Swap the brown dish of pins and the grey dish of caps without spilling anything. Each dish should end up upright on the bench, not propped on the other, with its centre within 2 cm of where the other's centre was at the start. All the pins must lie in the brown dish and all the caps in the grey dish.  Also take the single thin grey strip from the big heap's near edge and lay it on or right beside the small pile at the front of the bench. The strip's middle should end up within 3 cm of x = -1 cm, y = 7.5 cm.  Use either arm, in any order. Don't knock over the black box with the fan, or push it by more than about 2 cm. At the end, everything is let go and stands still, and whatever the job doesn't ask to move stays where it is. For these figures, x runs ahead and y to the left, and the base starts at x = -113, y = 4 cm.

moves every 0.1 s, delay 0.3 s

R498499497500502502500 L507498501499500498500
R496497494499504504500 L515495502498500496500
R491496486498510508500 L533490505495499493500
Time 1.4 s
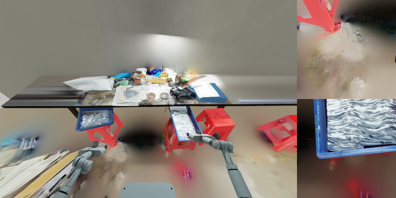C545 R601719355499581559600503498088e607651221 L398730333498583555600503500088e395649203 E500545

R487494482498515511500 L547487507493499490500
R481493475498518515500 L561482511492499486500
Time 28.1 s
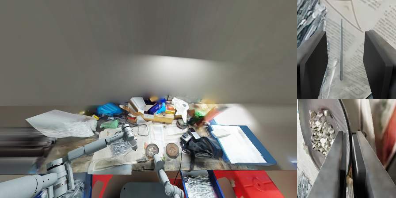C545 R514738316480568570518573434004e553636191 L467724331502600499565498424031e397636277 E500545

hold
hold
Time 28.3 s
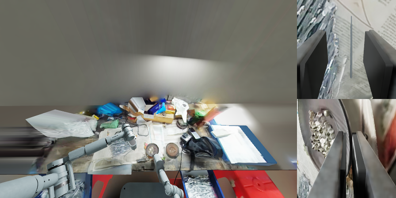C545 R514738316480568571518573434004e553636191 L465724332499600501563501423031e398636277 E500545

hold
hold
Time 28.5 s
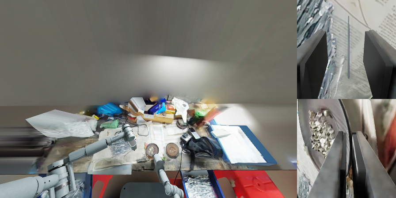C545 R514738316480568571518573434004e553636191 L465724331500600501563501422031e399637276 E500545

R500500501500501500514 L497506497500500500488
R500499501500501501506 L494513494500499500488
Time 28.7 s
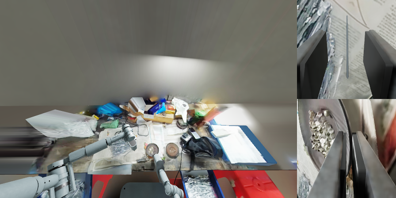C545 R514738316480568571518573434004e553636191 L466724331500600500563500422031e399637276 E500545

R499498501500500501504 L490524489e504513478
R500498502 L487532487e505516472
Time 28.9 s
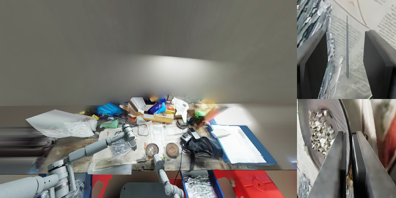C545 R514738316480568571518573434008e553636191 L465725331500600500563500422027e398637276 E500545

R501493497 L493529488
R503488491 L497520494
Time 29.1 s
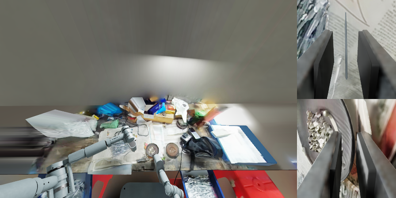C545 R514739316480568570518573434012e553636191 L464728330500600501563501422020e398638273 E500545

R509479484499500499506 L499510497
R515471480497499499506 L499502499e508504492
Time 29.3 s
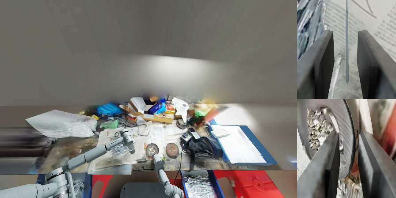C545 R514738316480568570518573434015e553636190 L461735327500600500564500423019e399641268 E500545

R526461475494498499516 Le509504492
R533455473493498498514e502480464 L502501498
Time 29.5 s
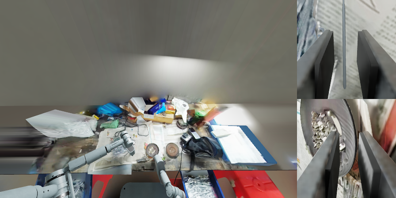C545 R515735314480568570518573434017e553634187 L461738326500600500564500423019e399642267 E500545

R534456475493498497515e510486468
R531460478494497497511
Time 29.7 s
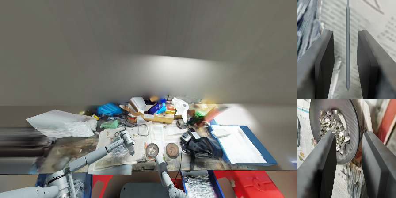C545 R518727309479571567520571432026e551630180 L460738327500600501563501423019e400642266 E500545

R521472486497499499506
R514483491498499499500
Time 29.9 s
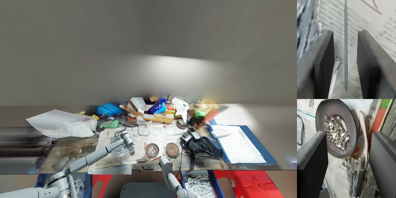C545 R523720305479574564521567429035e550626174 L461738327500600500564501423019e401643265 E500545

R506493496e515506495
R502497500e514507498 Le505502497
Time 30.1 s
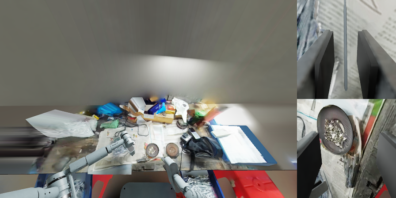C545 R530710299479577559525563426047e552624169 L461738327500600500563501423019e401643265 E500545

Le504502497
hold
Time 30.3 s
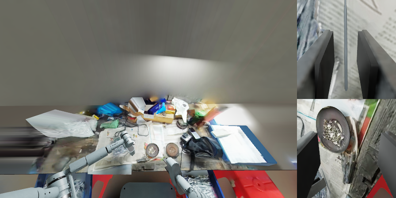C545 R533708297478579558525562425049e554623167 L461738327500600500564501423019e401643265 E500545

hold
hold
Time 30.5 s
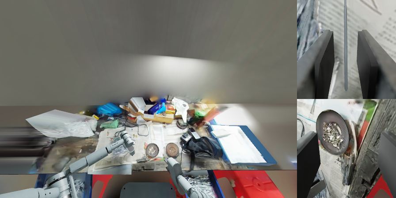C545 R534708297479579558526561425049e557625166 L461738327500600500564500423019e402643264 E500545

L500503501499500500494
L500508500499500500494
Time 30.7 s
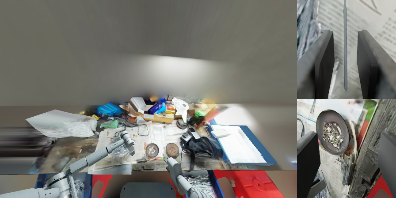C545 R534708297479579558526561425049e557625166 L461738327500600501563501423019e402643264 E500545

L500508500
L500506500
L500504500
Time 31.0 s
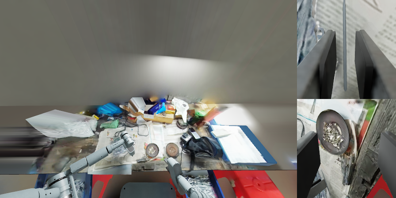C545 R534708297479579558526561425049e557624166 L461740326500600499564500423015e402643264 E500545

L500504500
L500502500500500500486
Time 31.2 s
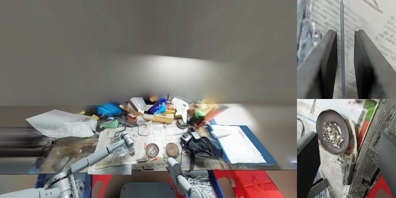C545 R534708297479579558526561425049e557624166 L461741326500600499564499423014e403643264 E500545

L500501500500500500486
hold
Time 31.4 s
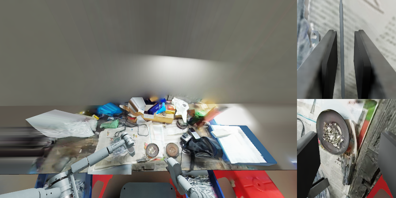C545 R534708297479579558526561425049e557624166 L461742326500600499564499423014e403643264 E500545

hold
hold
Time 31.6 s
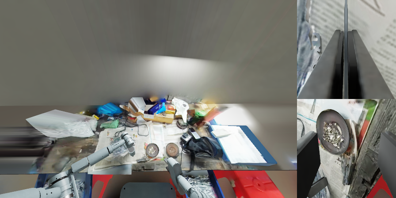C545 R534708297479579558526561425049e557624166 L461742326500600499564499423003e403643265 E500545

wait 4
L500492500
L500484500
L501481501
L500481501
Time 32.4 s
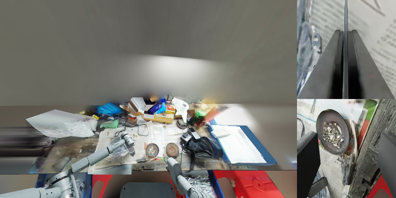C545 R534708297479579558526561425049e557624166 L461742326500600499563499423003e403643265 E500545

L500489500
L500497500
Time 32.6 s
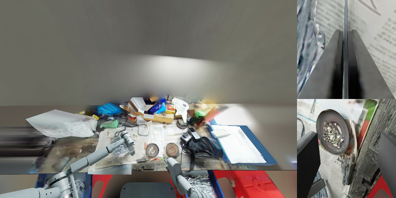C545 R534708297479579558526561425049e557624166 L461738327500600500563500423003e402643264 E500545

hold
hold
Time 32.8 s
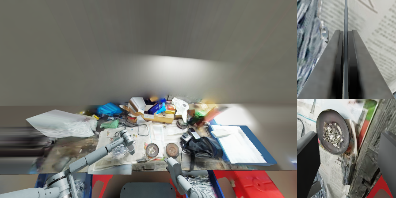C545 R534708297479579558526561425049e557624166 L461735327500600500563500423003e402643264 E500545

hold
L506500498500503500497
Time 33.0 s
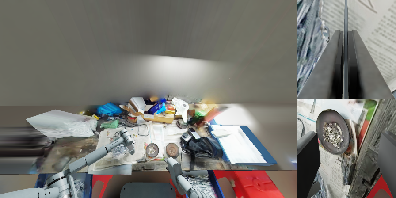C545 R534708297479579558526561425049e557624166 L461734327500600500563500423003e401643264 E500545

L512500495500507500498
L526500489501515500498
L537499485501522500498
L547498481500527500498e531500498
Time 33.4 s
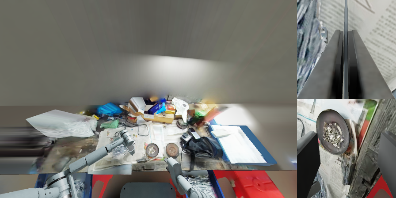C545 R534708297479579558526561425049e557624166 L462734326500600500561500421003e402643264 E500545

L552498479500530500498e538500495
L546501481500526499498
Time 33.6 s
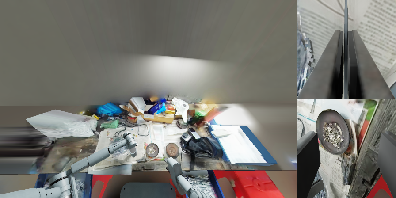C545 R534708297479579558526561425049e557624166 L466735324499600500554500416003e404643265 E500545

L535504485500521500498
L520509492500511500497e521500493
